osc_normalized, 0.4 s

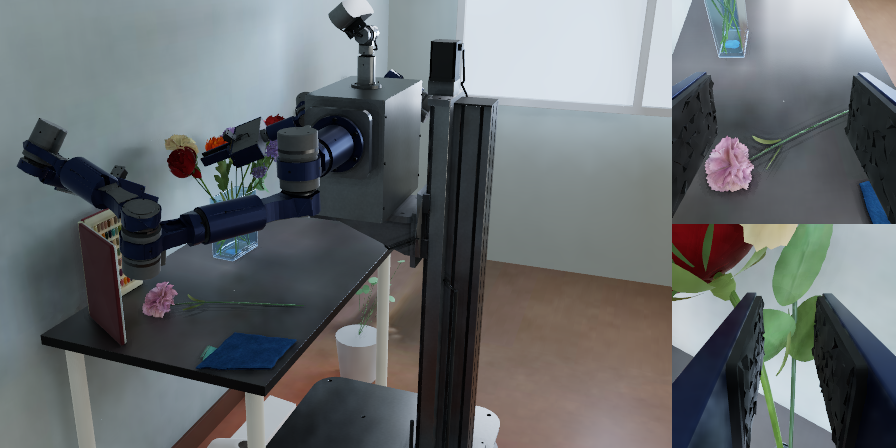R 571 -149 312, 89 24 -39, 36 -89 29, 19. L 456 311 345, -9 -88 -46, -100 9 1, 51. Base. Camera -492 1564 844, 35 -87 -34, -93 -37 0

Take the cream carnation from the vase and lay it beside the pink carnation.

[0.043, 0.008, 0.000, 0.004, -0.020, 0.004, 0.56, 0.000, 0.000, 0.000, 0.000, 0.000, 0.000, -0.21, 0.000, 0.000, 0.000]
